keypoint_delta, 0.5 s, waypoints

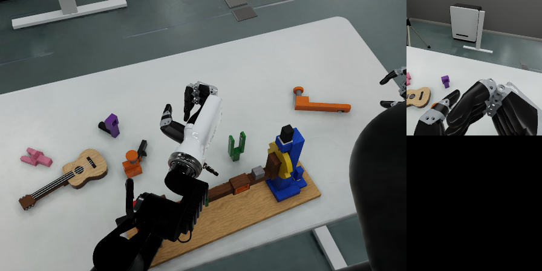R 355 654 568, -98 7 18, 16 -20 97, 39, tips -46 120 180, -50 179 197, -52 124 145, -72 130 134, -91 136 124. L -41 633 527, -43 45 78, 85 -7 52, 46, tips 51 105 186, 54 186 196, 55 125 144, 76 130 135, 96 133 126. Camera 858, 0 82 58, 100 0 0

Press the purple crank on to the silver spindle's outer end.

R500500500499501496501499504t500500500i500499500 L354577616499598419511585383t500500500i500500500
